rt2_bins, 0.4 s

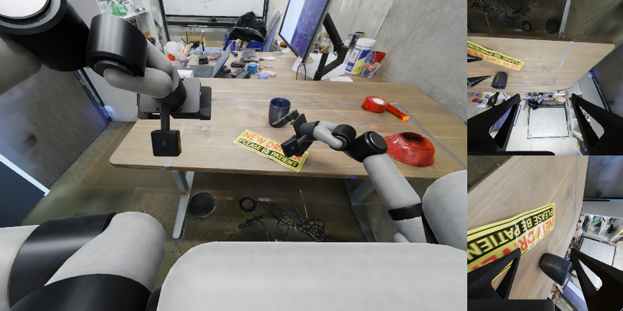R 538 -103 76, 53 61 -59, 37 46 81, 89. L 403 171 247, 56 2 -83, -2 100 2, 89. Camera 64 58 472, 69 0 -72, 0 -100 1

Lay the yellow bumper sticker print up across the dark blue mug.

0 132 135 125 129 133 125 3 128 128 128 128 128 128 3
